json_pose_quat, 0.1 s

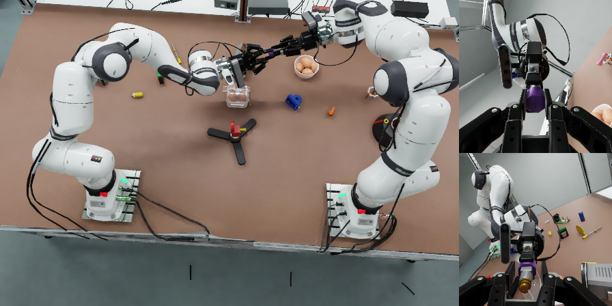R 542 -136 281, -25 94 -24, 89 13 -44, 42. L 533 -119 275, 26 -94 24, -38 -33 -86, 27. Camera -302 10 1276, 36 1 -93, 6 -100 1
{"right": {"position": [0.542, -0.136, 0.281], "rotation": [0.565, -0.612, -0.494, -0.250], "gripper": 0.042}, "left": {"position": [0.533, -0.119, 0.275], "rotation": [0.081, 0.222, -0.574, 0.784], "gripper": 0.027}}

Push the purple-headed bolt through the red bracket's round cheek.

{"right": {"position": [0.548, -0.171, 0.290], "rotation": [0.548, -0.618, -0.507, -0.246], "gripper": 0.060}, "left": {"position": [0.514, -0.076, 0.271], "rotation": [0.062, 0.204, -0.591, 0.778], "gripper": 0.000}}
